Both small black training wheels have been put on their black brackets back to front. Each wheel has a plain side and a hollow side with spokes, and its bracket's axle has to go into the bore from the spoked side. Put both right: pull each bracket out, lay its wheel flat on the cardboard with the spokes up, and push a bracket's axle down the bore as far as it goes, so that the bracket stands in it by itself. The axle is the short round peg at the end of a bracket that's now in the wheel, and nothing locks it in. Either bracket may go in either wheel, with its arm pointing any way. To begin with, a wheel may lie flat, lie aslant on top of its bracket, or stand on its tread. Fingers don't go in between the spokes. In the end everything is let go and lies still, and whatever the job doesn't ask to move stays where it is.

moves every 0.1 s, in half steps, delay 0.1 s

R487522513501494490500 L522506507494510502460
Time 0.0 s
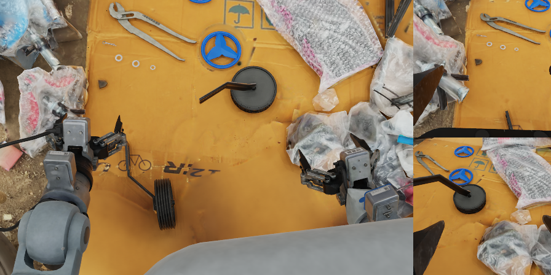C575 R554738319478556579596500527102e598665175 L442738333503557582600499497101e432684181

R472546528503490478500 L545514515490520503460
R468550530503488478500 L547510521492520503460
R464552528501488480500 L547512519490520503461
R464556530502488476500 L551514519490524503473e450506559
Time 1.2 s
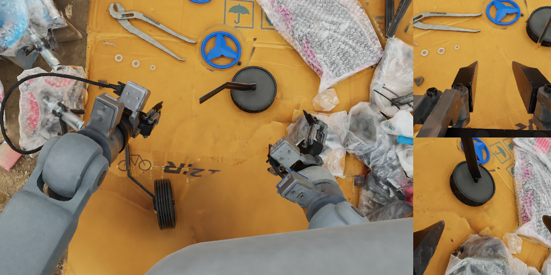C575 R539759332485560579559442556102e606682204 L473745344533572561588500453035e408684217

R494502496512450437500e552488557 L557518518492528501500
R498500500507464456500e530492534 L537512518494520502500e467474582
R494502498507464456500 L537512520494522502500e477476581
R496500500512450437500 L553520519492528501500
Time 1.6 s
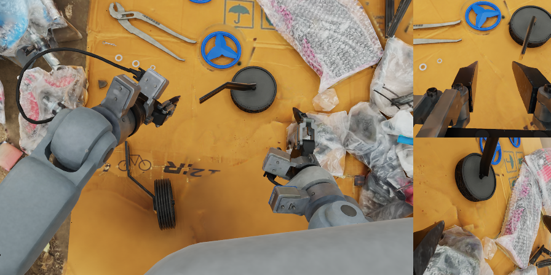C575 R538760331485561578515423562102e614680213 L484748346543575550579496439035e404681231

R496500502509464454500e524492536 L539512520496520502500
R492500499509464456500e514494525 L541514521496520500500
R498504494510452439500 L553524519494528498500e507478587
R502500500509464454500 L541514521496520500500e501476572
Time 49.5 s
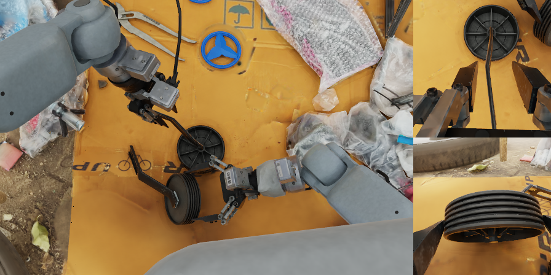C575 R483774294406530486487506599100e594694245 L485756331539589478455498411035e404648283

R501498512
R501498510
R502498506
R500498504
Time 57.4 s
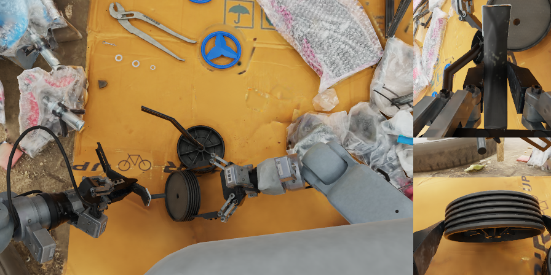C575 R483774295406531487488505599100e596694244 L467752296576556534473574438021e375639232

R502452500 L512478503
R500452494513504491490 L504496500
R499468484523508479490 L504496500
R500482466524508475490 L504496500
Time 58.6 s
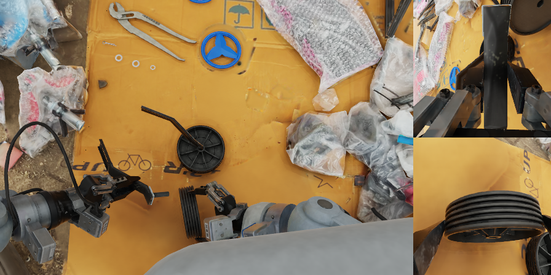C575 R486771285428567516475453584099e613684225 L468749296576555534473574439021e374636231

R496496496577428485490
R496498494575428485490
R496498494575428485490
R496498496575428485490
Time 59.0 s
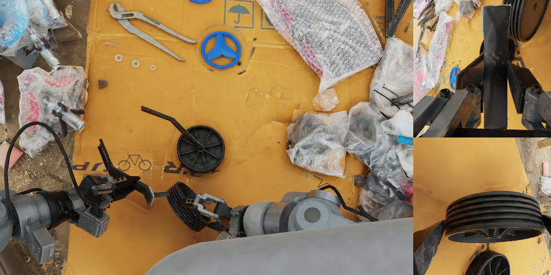C575 R486771283427566517437425523099e618681237 L468749296576555534473574439021e374636231

R496498494575428483490
R496498496575430483490
R496496494575430485490
R499498492575428485490
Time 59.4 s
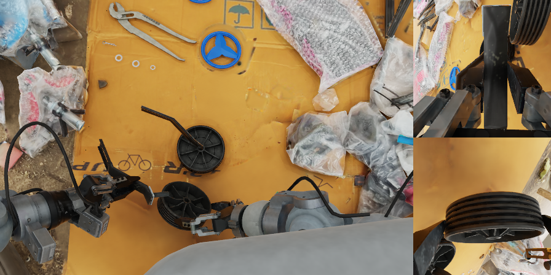C575 R486772282427567517434439457099e620678247 L468749296576555534473574439021e374636231

R498498494575428483490
R498498494575428483490
R496498494575428485490
R500524494543460493490
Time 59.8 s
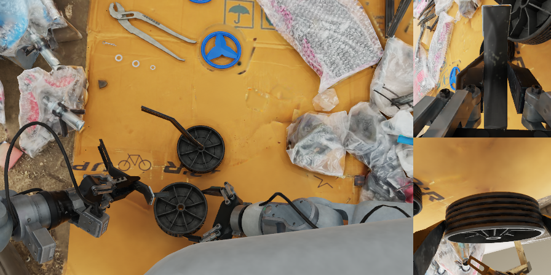C575 R487773282427567516467487407099e621675258 L468749296576555534473574439021e374636231

R504546494510490499490
R508554493
R504532494e486500525
R502524494e488498533
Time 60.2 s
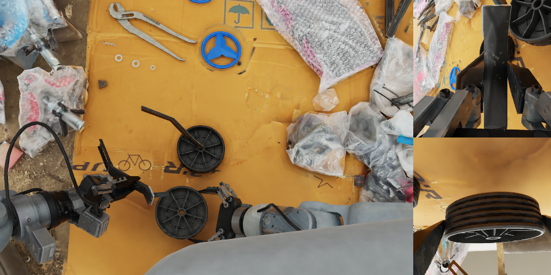C575 R488781281427566516476498403099e618675262 L468749296576555534474574439021e374636231

R502522498
R502526498
R502522498
R500518496e489500521
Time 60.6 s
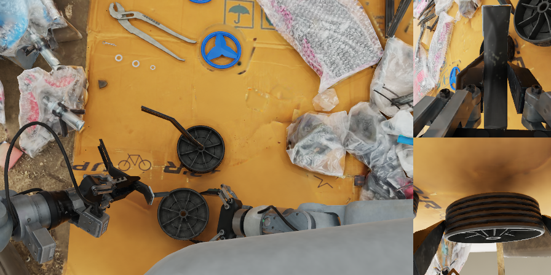C575 R489785282427566517477499403099e617675266 L468749296576555534474574439021e374636231

R500516494e488498525
R500514496
R500514498
R500512498
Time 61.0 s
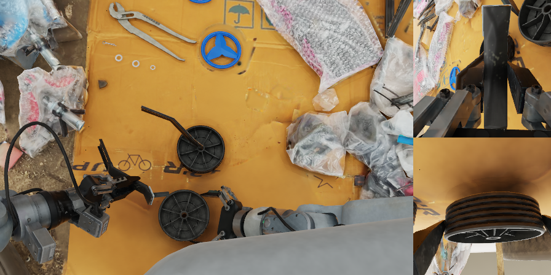C575 R489788282427566516477499403099e615676269 L468749296576555534474574439021e374636231

R498506498e493498514
R498502496e495498514
R496498498
hold
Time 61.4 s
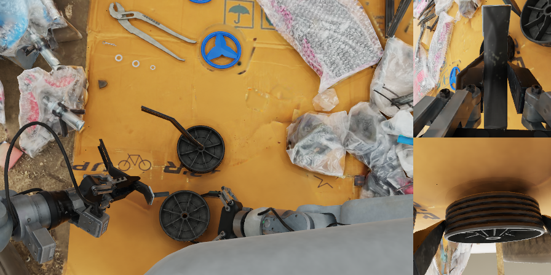C575 R489789282427566516477499403099e614676270 L468749296576555534474574439021e374636231

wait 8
R502506500498498500490
R502512498
R506518500498498498490
R506518498
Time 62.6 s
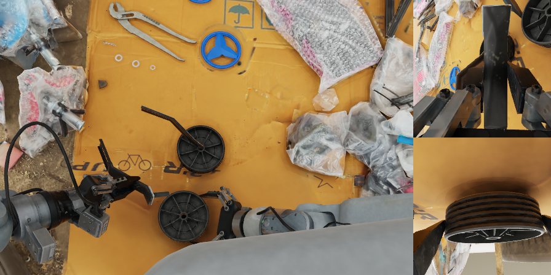C575 R489790281427566515478497402099e613676271 L468749296576555534474574439021e374636231

R504512498498500500490e491498515
R504510498e491496517
R504510500
R504508502
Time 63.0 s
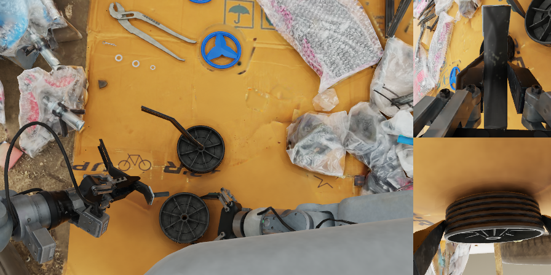C575 R489792281427566514478496402099e612676272 L468749296576555534474574439021e374636231

R502504502
hold
hold
R502502500500500500514
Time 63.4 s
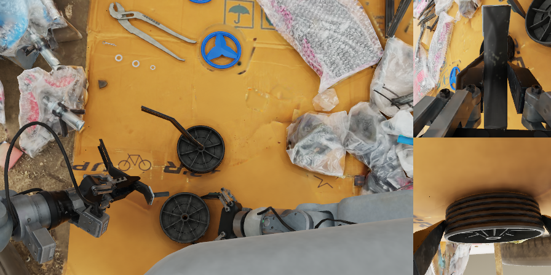C575 R489792281427566514478497402099e611676273 L468749296576555534474574439021e374636231

hold
hold
hold
hold
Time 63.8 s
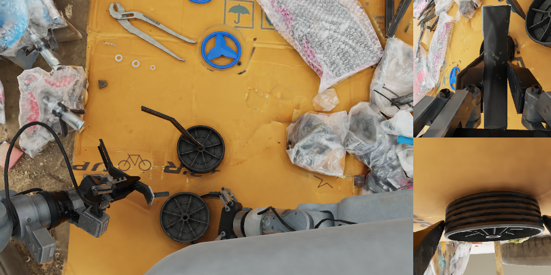C575 R489792281427566514478497402101e613675272 L468749296576555534474574439021e374636231

hold
R524496494 L510512499495504516490
R547488489 L518524495488506529490
R563474486 L532512498490508527490
R557458486 L534506500493508522490
R551450489 L530506500493506520490
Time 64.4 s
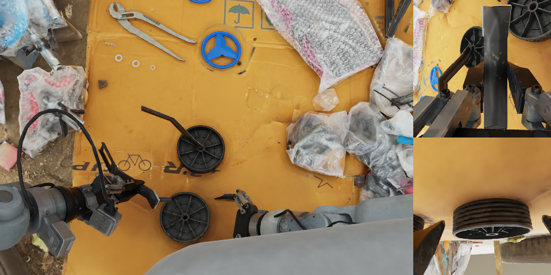C575 R500788279427567514478497402101e619670271 L471755295564572526456562435021e375637234

R528468494e528466508 L530512498490508525490
R508488497e505484512 L536516496488510531490
R498496500 L542514499488512531490
L540516499488512529490
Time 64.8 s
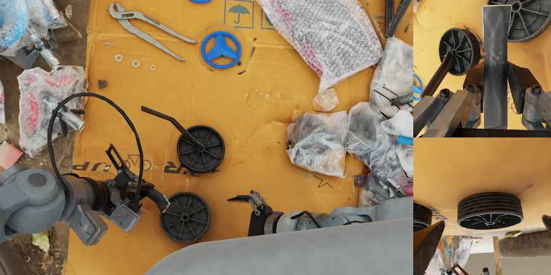C575 R504785278427567514478496402101e623665272 L476760293547587515440544433021e378643242

L534520498488512529490
L532524496486512531490
L522514499493506518490
L514514503495506516490e532532532
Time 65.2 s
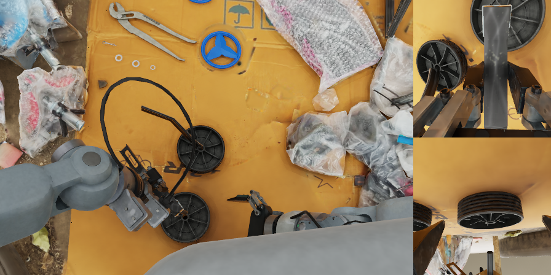C575 R504784278427567514478497402101e623665272 L482764292532595506430527435021e385651253

Re495496514 L500524498490506523490
Re495494516 L518520501491506519490
L508512504495504510490
L500512502495504510490
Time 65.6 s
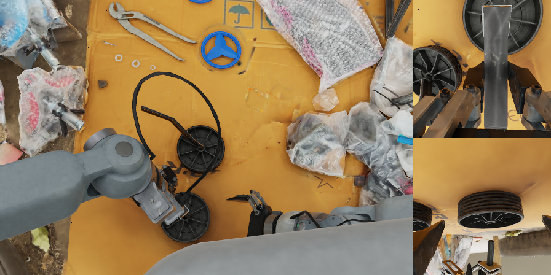C575 R504784278427566514478497402101e623665273 L484768292519598499424514436021e392657261

L498516500493504512490
L506516502493504512490
L500516502493504514490
L500516502493504514490
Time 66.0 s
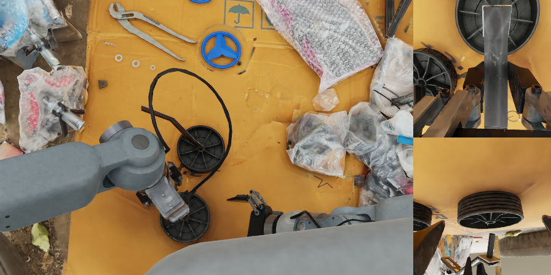C575 R504784278427567514478497402101e623665274 L483771291510599494421504438021e396659265

L502510502496502508490
L500506502
Re497496510 L498502500
Re497496510
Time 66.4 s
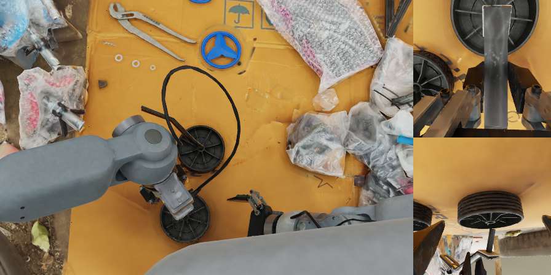C575 R504784278427566514478496403101e622665274 L484773292507599492421501439021e400660268

hold
hold
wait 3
L500510500
L500518500
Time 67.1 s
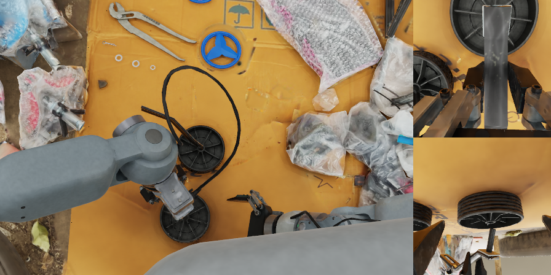C575 R504784278427567514478497402101e622664275 L484773292507599492421500439021e400661268

L500520498
L500516498
L498508502
L494504508
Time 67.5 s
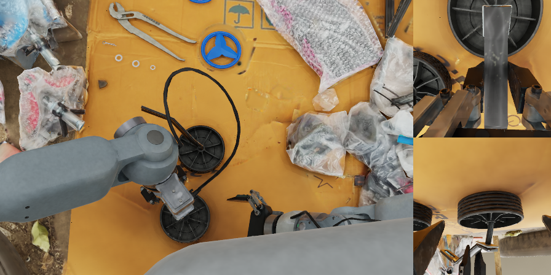C575 R504784278427566514478497402101e622664275 L483776292507599492421500439022e401661269

L491502509504502502490
L489500511506500506490
L498496502515500513490
L506492496525502518490
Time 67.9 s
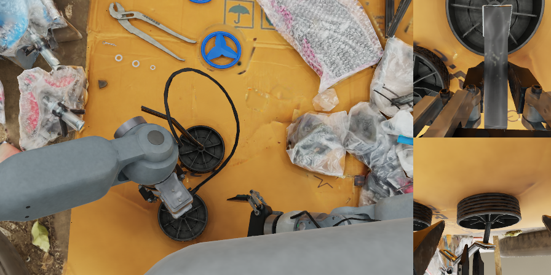C575 R504784278427566514478497402101e622664275 L481776295501600498421499438022e402662269

L515492481525504518490
L518494475523502517490
L515508477515502511490
L513516481508502504490
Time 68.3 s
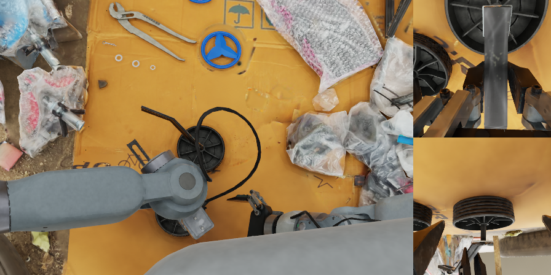C575 R504784278427566514478497402101e622664275 L483776293489598514421500439021e406665271

L503516490e507522482
L500514496e503520480
L500516496
L498516498
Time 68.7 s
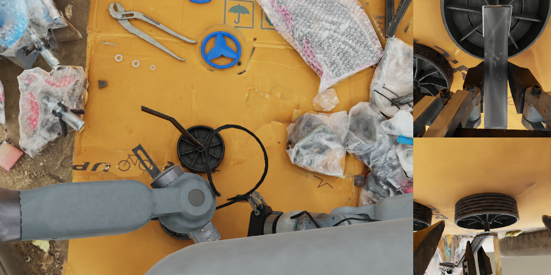C575 R504784278427566514478497402101e622664275 L484779292488598516421500439021e408669270

L498514500
L500512500
L500508500e501512484
L502504500e501512486
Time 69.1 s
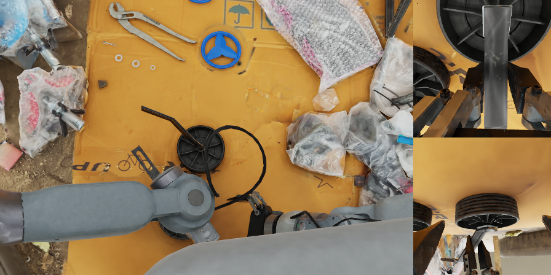C575 R504784278427566514478497402101e622664275 L484781292488598517420500439022e409670269

L502504496
L500502496
L498502496
L498502498
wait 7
L500502498500502500530
L500502498500502500530
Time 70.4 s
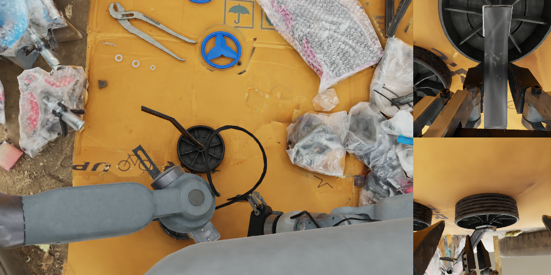C575 R504784278427566514478497402101e622664275 L484781292488598517420501439024e409671267

L498502496500500500526
L498500500500500500509
hold
hold
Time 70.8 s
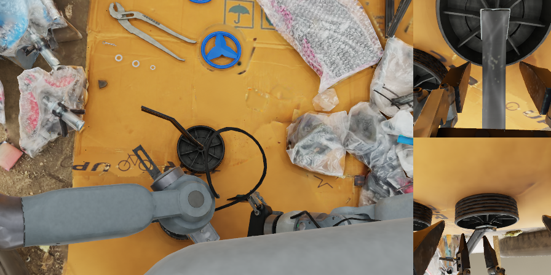C575 R504784278427566514478497402101e622664275 L484782291488598516420501440050e408670267

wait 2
L502476496
L506452492
L512438493
L512436493
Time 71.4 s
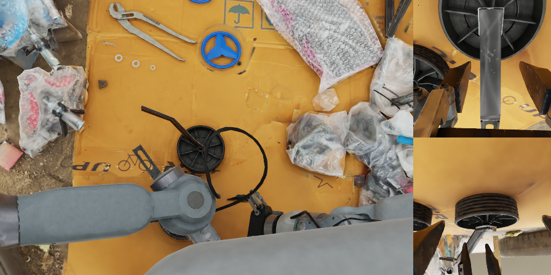C575 R504784278427566514478497402101e622664275 L484776290488598516420500440050e407669268

L510436493
L510436493e492490501
L510460497e496498498
L508486499
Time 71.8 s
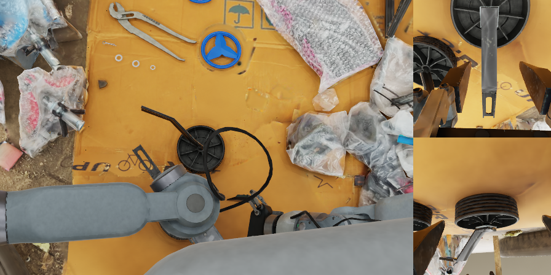C575 R504784278427566514478497402101e622664275 L486763289488598517420501440050e405666269

hold
hold
hold
hold
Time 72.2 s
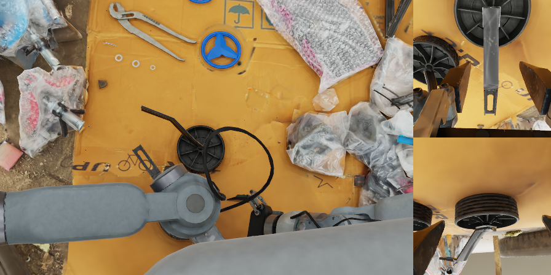C575 R504784278427566514478497402101e622664275 L486763289488598517420501440050e405666269

hold
hold
hold
hold
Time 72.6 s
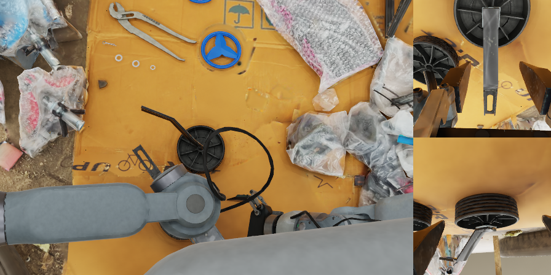C575 R504784278427566514478497402101e622664275 L486763289488598517420501440050e405666269

hold
hold
hold
hold
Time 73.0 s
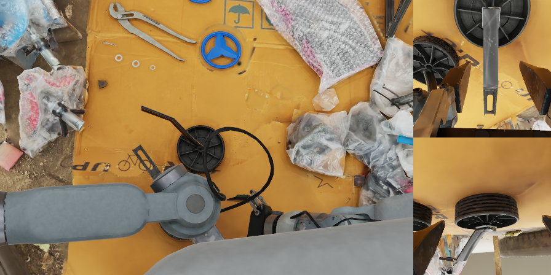C575 R504784278427566514478497402101e622664275 L486763289488598517420501440050e405666269

done
